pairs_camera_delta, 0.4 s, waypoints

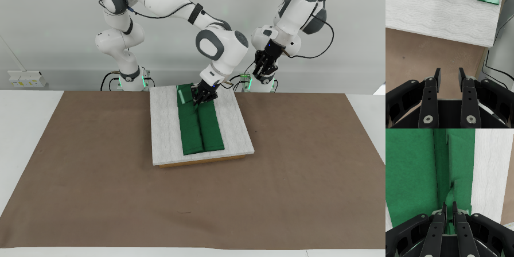R 17 -115 995, -44 57 70, -89 -19 -40, 12. L 298 -249 1019, -33 65 69, -33 -76 56, 31. Camera 880, 2 -59 -81

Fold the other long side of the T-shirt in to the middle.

R: position x=+4 y=-3 z=+8 rotation rx=+0.8 ry=-0.3 rz=-0.1 grip=+14 | L: position x=+0 y=+0 z=+0 rotation rx=+0.1 ry=+0.0 rz=+0.0 grip=-1
